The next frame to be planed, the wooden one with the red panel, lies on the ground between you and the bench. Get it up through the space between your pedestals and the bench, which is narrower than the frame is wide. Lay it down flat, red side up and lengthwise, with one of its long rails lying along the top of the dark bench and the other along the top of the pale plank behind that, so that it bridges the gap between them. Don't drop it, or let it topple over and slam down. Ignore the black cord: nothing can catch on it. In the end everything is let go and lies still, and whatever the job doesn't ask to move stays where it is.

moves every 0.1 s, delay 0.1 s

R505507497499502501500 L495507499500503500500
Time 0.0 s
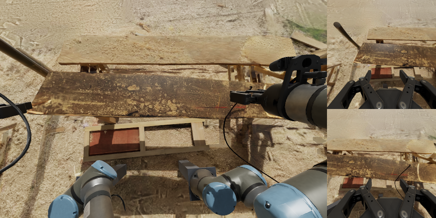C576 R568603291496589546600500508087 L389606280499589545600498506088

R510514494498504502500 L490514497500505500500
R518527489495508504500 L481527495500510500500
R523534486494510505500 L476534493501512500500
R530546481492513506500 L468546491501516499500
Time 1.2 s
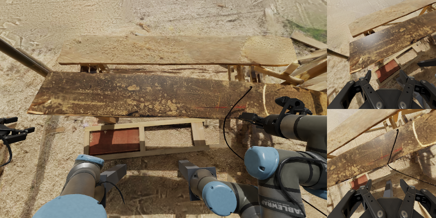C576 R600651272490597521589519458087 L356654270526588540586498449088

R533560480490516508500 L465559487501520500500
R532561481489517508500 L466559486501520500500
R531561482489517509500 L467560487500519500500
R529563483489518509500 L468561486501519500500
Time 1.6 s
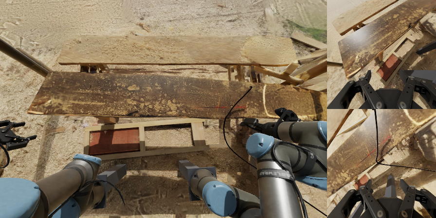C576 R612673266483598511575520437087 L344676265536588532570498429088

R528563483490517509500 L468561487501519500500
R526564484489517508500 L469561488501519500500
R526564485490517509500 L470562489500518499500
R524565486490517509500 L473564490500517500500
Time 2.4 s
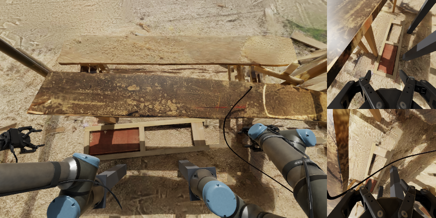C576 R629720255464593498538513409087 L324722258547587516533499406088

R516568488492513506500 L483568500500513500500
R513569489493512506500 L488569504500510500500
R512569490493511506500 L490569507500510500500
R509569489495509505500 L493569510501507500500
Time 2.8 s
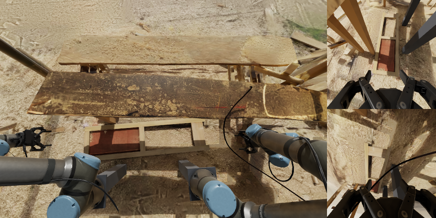C576 R634745251457590496523506403087 L319747259549587509520499402088

R508569489495508504500 L494569511501507500500
R504570489496506503500 L497569514500505500500
R503570490496506503500 L499569516500505500500
R501571490497505503500 L501568517500503500500
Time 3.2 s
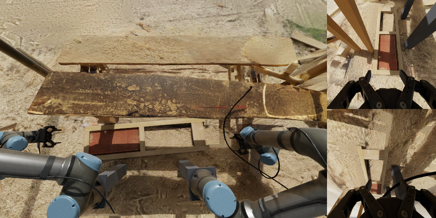C576 R637770247452588494514501401087 L318772264549587506512499401088

R500570491498504502500 L502568518500503500500
R498571492499503501500 L503567520
R496571492499502501500 L503568521
R495571492 L504567520
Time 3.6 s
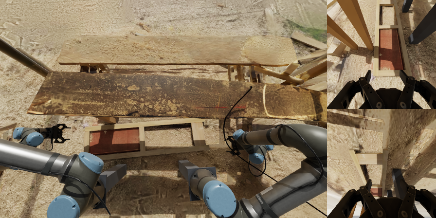C576 R636795244451587495510500401087 L319797270550587504510499400088

R494571493499501501500 L504567521500501500500
R493571494 L504567521
R492571494 L504568522
R491570494 L504568521
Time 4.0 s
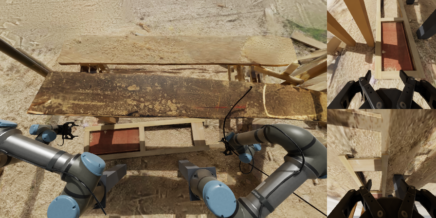C576 R634821241450586494509499400087 L320821278550587504509499400088

R491570495 L504567521
R491560497 L504557517
R492550498 L504547515
R494534498 L503532510
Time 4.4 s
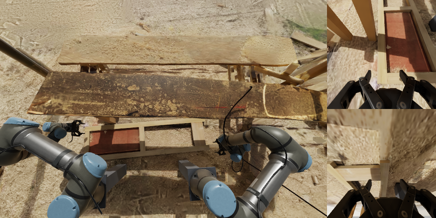C576 R631843240450586494509499400087 L321842284549587504509499400088

R496525498 L502523508
R498512499 L501511503
R499505500 L501505501
hold
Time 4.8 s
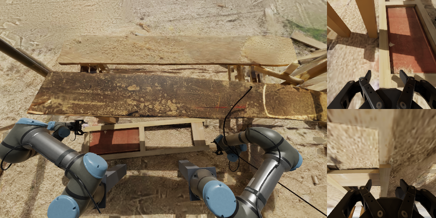C576 R631849240450586494509499400087 L321848286550587504509499400088

hold
R498508499500500500487 L502508499500500499487
R498516499500500500487 L503516499500500499487
R495532498500500500487 L506531499500499500487
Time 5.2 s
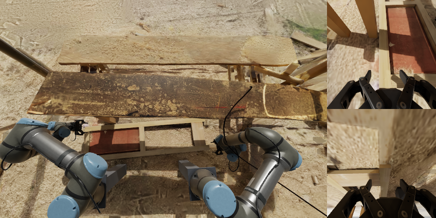C576 R630852239450586494509499400074 L322850286550586504509499400075

R492541498 L509540500
R491537498 L509536500
R492526498 L507525501
R495515499 L505514500
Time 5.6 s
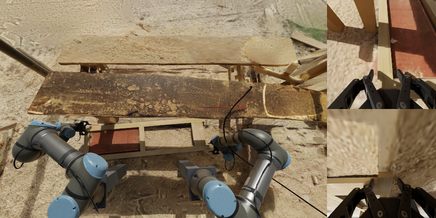C576 R628864239450586494509499400074 L325862286550587504509499400075

R497511499 L503510501
R499505500 L502505500
R499502499 L501502501
hold
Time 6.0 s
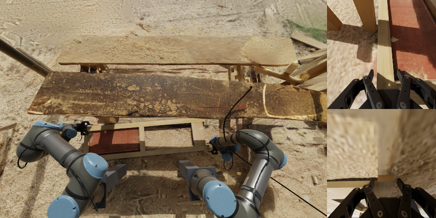C576 R627867239450586494509499400074 L325865286550587504509499400075

hold
R499500500500500500460 L500500500500500500460
R499500500500500500460 L500500500500500500460
R499500500500500500460 L500500500500500500460
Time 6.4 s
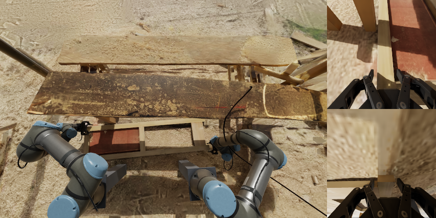C576 R627867239450586494509499400057 L325865286550587504509499400059

R500500499500500500460 L500500500500500500460
R500500499500500500460 L500500500500500500460
R500500499500500500460 L500500500500500500460
R500500499500500500460 L500500500500500500460
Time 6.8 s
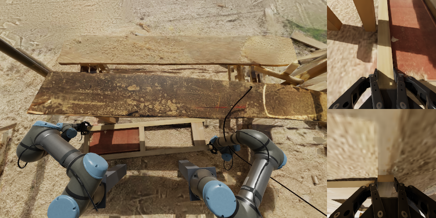C576 R627867239450586494509499400050 L325865286550587504509499400051

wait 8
R500499500501500501490 L500497499501500500490
R500497499 L500494499
R500494498504500501490 L500485497504500500490
R499490497505500500490 L500478497505500500490
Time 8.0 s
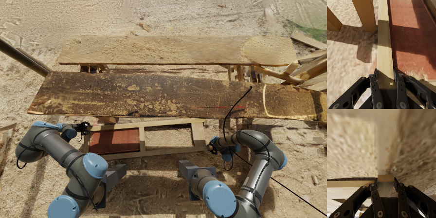C576 R627866238450586496509500400050 L326863286549587505509501400051

R500485496508500501490 L500467493507500500490
R500482495508500501490 L500462492508500500490
R501481494509500501490 L501457489509500500490
R501481495509500501490 L501458490509500501490
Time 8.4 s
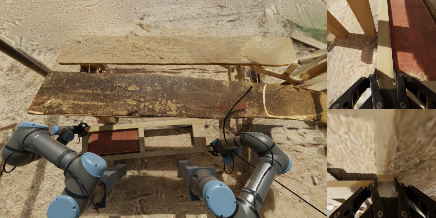C576 R627861236449586504510510401050 L326851282549586514509510401051

R501484496508500501490 L501465492508500501490
R500486498506501501490 L500472494506500501490
R500492500503501500490 L500485497503500500490
R500496501 L500493499
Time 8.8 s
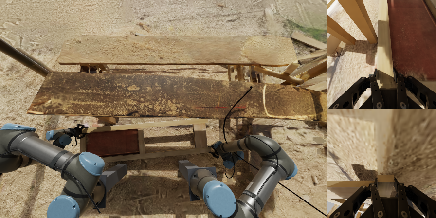C576 R627856234449585511509518402050 L326840280548585520509518402051

R501499502
R501499502
R501499502
R501499502
R501499502
R501499502
R502496501503500501490 L502491501503501500490
R503493500505500501490 L503482501505501500490
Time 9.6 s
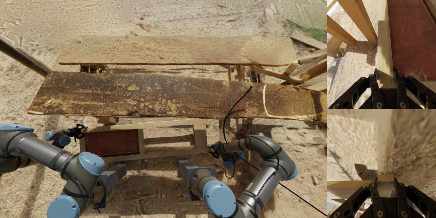C576 R627856234448585511509519402050 L326840280548585521509519402051

R504488499509501501490 L506466502509501501490
R503486497511501501490 L506457502511501501490
R505480497515502501490 L509442502515502501490
R506477496517502501490 L510435501517502501490
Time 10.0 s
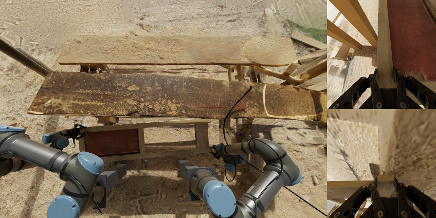C576 R629851234447582523508532406050 L329825280548582531507532406051

R506473496518502501490 L511429499518502502490
R506473496518502501490 L511430497518502502490
R506470496518502501490 L511430495518502501490
R506469495518502501490 L511430494518502501490
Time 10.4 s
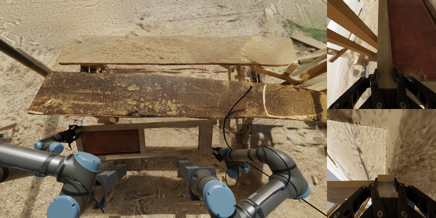C576 R631841232448574543505553415050 L333800280548573548504553415051

R506465495517502501490 L511430492517502501490
R506463494516502501490 L511430490516502501490
R507460494515502500490 L511431489515502500490
R507458493515502500490 L511430489515503500490
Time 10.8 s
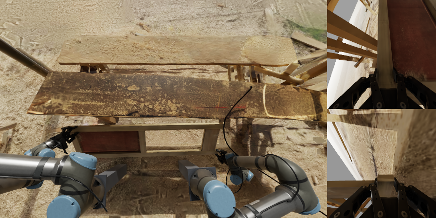C576 R634828230448562559502569428050 L337775276549562561502569428051

R508454494513502500490 L511430490514502500490
R509451494512502500490 L512430490512502500490
R510446496510502500490 L512431492510501501490
R510444496509502500490 L512431493508501501490
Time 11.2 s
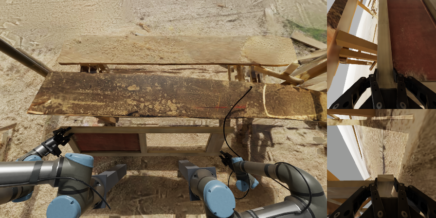C576 R637811228450552569500580440050 L341750273551552569500580440051

R511440499506501500490 L512431496506501500490
R511438499505501500490 L512431497505501500490
R512435502503501500490 L512430501504501500490
R512434503503501500490 L512430502503500501490
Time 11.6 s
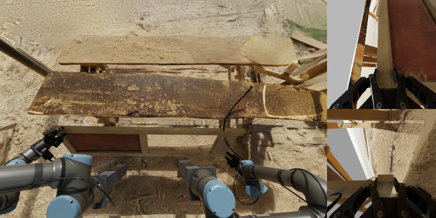C576 R641788228451547573499584445050 L346725272551547572500584446051

R511434507 L511430505502500500490
R511434509503500500490 L511431507502500500490
R510434512 L510432512
R510433513 L510433516
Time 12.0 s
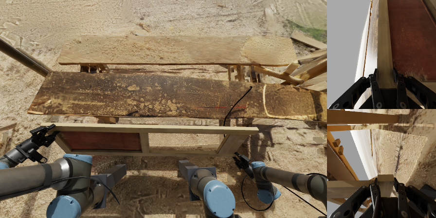C576 R645764231451545575498585448050 L350699274552545573500585448051

R509432517497500500490 L509436523497500501490
R508433518495500500490 L508439527495500501490
R508434520491499500490 L507445535492500501490
R507435521490499500490 L507449540490500500490
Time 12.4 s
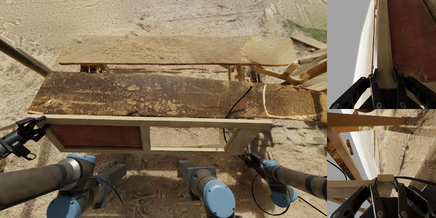C576 R648740237451549572498582443050 L353677283551549570499582443051

R507436523486499500490 L506458548486500500490
R506438524483500500490 L505463552484500501490
R506442525481499500490 L505473554482499501490
R505446525481499500490 L504479554482499501490
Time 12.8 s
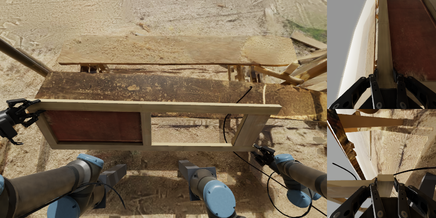C576 R651717246450562561499569428050 L355664302551562560499570428051

R505451527482499500490 L504487554481499501490
R505453529482499499490 L504491553481500500490
R506457535482499499490 L504497554481500500490
R505459538481499500490 L503501555482499500490
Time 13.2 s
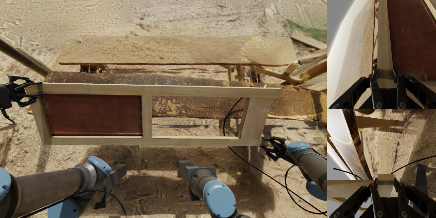C576 R652700256449574544500551414050 L357660321551574543500551414050

R506465546481499500490 L503507559482499501490
R506469551481499500490 L503512562482499501490
R506478558483499499490 L503518565483499500490
R506484560485499499490 L503523565484499500490
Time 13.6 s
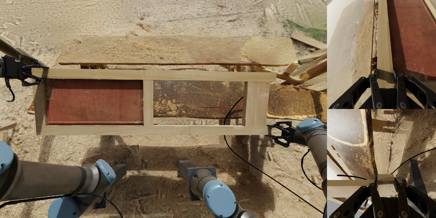C576 R654688274449582525500529404050 L358664343550583526501529404050

R505494562487499499490 L502527563486499500490
R504499563488499500490 L502529562487499500490
R503505562489499500490 L501531561489500500490
R503508562490499500490 L501532562490500500490
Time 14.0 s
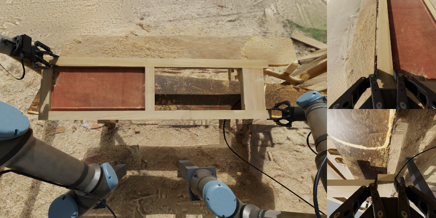C576 R655687296449585511502513401050 L358675365550586512502513401050

R502514559491500499490 L500535560492500500490
R502518558492500499490 L500537559493500501490
R501521545494500500490 L499535547494500501490
R501521535495500500490 L500531537496500501490
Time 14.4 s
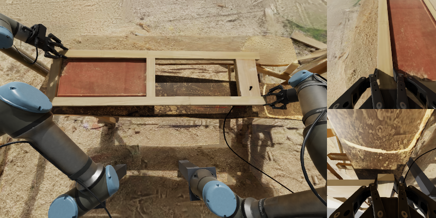C576 R656692317449586502502503400050 L359688386550587503501503400050

R500521521497500500490 L499526522497500500490
R500519516 L499523517
R500516509499500500490 L499517510
R501513508 L499514507
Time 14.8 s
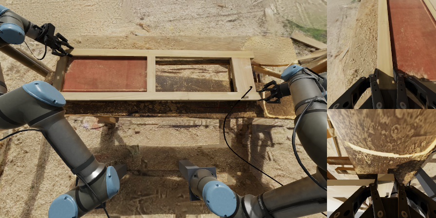C576 R655699323449586499502500400050 L358698393550586501501500400050

R501510506 L499509505
R501509504 L499507504500500501490
R501506503 L499504503
R501505503 L499503503
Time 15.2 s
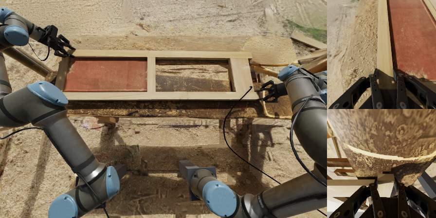C576 R655702324449586499502500400050 L358701394550587500502499400050

R501503502 L499501502
R501502502 L499500502
L499498501
L499498501
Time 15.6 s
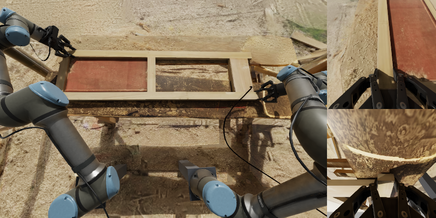C576 R655703325449586499502500400050 L358701394550587500502500400050

L499498501
L499498501
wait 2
L499500501
R500502500 L500501501
hold
R500502499 L499502500
R500502499 L499503499
R500503499 L499503499
R500503499 L499503500
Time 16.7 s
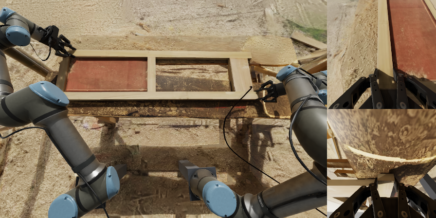C576 R655704325449586499502500400050 L358702394550587500502500400050

R500502499 L499502500
R500503499 L499502500
R500503498 L499503499
R500503498 L499503500
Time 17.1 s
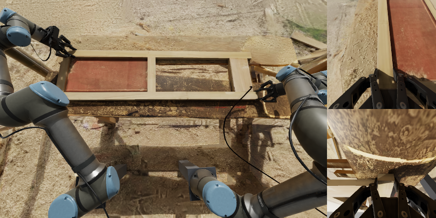C576 R655704325449586499502500400050 L358702395550587501502500400050

R500503498 L499503499
R500500500 L500500500
hold
hold
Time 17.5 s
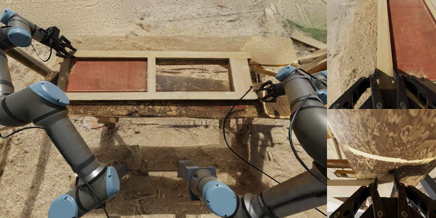C576 R655704325449586499502500400050 L358703394550587500502500400050

hold
hold
R500500499500500500537 L500498500500500500538
R500499499500500500537 L500498500500500500538
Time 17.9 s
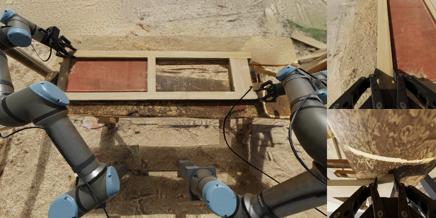C576 R655704325449586499502500400050 L358703394550587500502500400050

R500499499500500500537 L500498500500500500538
R500498499500500500530 L500499500500500500530
R500493500500500500518 L501494500500500500519
R500487500500500500505 L500489500500500500507
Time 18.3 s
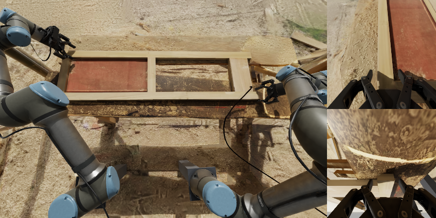C576 R655704325449586499502500400087 L358702395549587501502500400088

R500472498 L501474498
R500461496 L501464496
R501454490 L501456489
R502456485 L500458484
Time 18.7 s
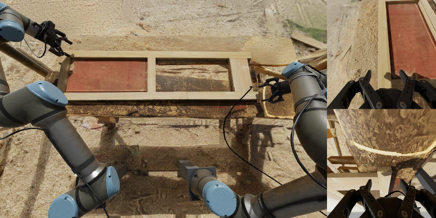C576 R655692324449586499502500400087 L358690394549587501502500400087

R502458478 L501461477
R501460475 L501464475
R501470478 L501473478
R500479483 L500481484
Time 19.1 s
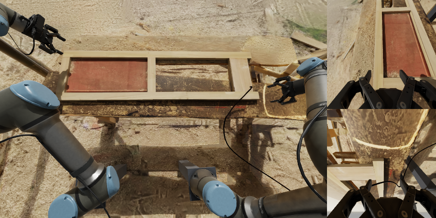C576 R656678316449586499501500400087 L359676385549587501502500400087

R500491491 L501493492
R500496495 L501498496
L500502499
L500502499
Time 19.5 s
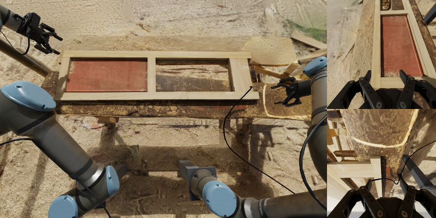C576 R656676314449586499502500400087 L359674384549587501502500400087

L500502499
hold
hold
hold
